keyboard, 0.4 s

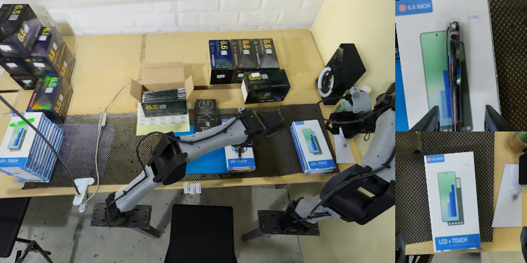R 486 695 393, -3 92 39, 100 1 6, 98. L 172 808 396, 4 92 38, 100 -3 -4, 38. Camera 917, 0 88 47, 100 0 0

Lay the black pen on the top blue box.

L> a45 r46 s12
